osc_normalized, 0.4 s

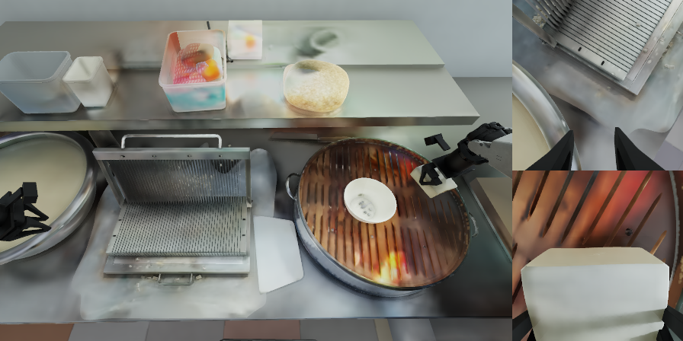R 601 -498 181, 12 4 -99, 35 -94 0, 82. L 412 597 248, 22 -36 -91, -85 -53 0, 33. Base. Camera 161 59 849, 57 0 -82, 1 -100 0

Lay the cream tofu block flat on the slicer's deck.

[-0.063, 0.296, 0.062, 0.016, 0.011, -0.005, -0.77, 0.000, 0.000, 0.000, 0.000, 0.000, 0.000, 0.26, 0.000, 0.000, 0.000]
